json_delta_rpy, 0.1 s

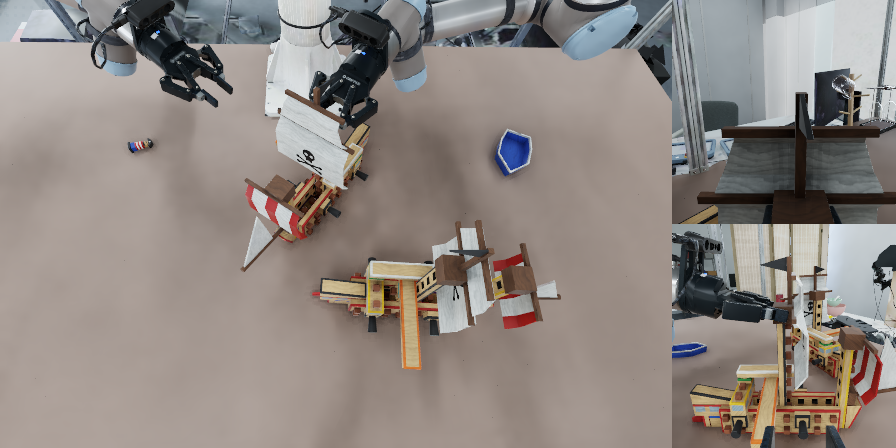R 277 -183 225, 55 76 -34, 81 -58 0, 43. L 403 24 265, 78 -58 -23, -60 -80 0, 41. Camera 803 7 704, -42 7 -91, 6 100 5

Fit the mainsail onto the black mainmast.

{"left": {"position": {"x": 0.5, "y": -0.2, "z": -0.5}, "grip": 0.01}}
